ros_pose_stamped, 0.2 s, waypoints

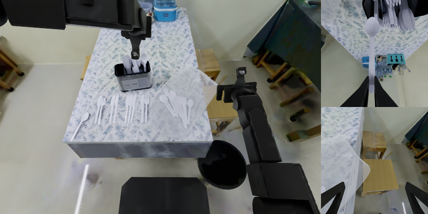R 615 -283 155, 85 -10 -52, -1 -98 17, 99. L 749 105 310, 66 -5 -75, 7 100 0, 8. Base. Camera 218 25 652, 50 0 -86, 1 -100 0
right_pose: {position: {x: 0.6153, y: -0.2827, z: 0.1546}, orientation: {x: 0.871, y: 0.038, z: 0.484, w: 0.078}}
right_gripper: {position: 0.0994}
left_pose: {position: {x: 0.7491, y: 0.1052, z: 0.3100}, orientation: {x: 0.033, y: 0.935, z: -0.015, w: 0.352}}
left_gripper: {position: 0.0083}
base: {forward: 0.0000, left: 0.0000, turn_left: 0.000}

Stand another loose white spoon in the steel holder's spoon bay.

right_pose: {position: {x: 0.6153, y: -0.2828, z: 0.1544}, orientation: {x: 0.871, y: 0.038, z: 0.483, w: 0.078}}
left_pose: {position: {x: 0.7499, y: 0.1046, z: 0.3000}, orientation: {x: 0.032, y: 0.936, z: -0.015, w: 0.351}}
left_gripper: {position: 0.0000}
